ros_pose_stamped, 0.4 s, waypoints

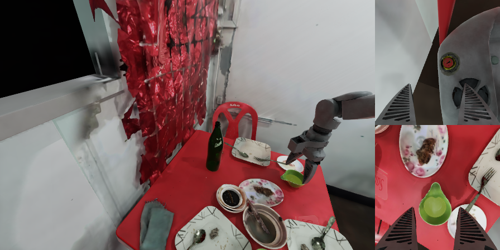R 528 -486 75, 1 0 -100, 99 13 1, 101. L 89 276 -303, 18 5 -98, -7 -100 -6, 119. Base. Camera 46 27 648, 84 0 -54, 0 -100 0
right_pose: {position: {x: 0.5282, y: -0.4857, z: 0.0749}, orientation: {x: 0.661, y: 0.750, z: 0.002, w: 0.003}}
right_gripper: {position: 0.1014}
left_pose: {position: {x: 0.0887, y: 0.2761, z: -0.3028}, orientation: {x: -0.995, y: 0.038, z: -0.091, w: 0.029}}
left_gripper: {position: 0.1192}
base: {forward: 0.0000, left: 0.0000, turn_left: 0.000}

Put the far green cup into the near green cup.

right_pose: {position: {x: 0.5261, y: -0.4858, z: 0.0724}, orientation: {x: 0.661, y: 0.750, z: 0.000, w: 0.002}}
right_gripper: {position: 0.1026}
left_pose: {position: {x: 0.0887, y: 0.2760, z: -0.3028}, orientation: {x: -0.995, y: 0.037, z: -0.090, w: 0.028}}
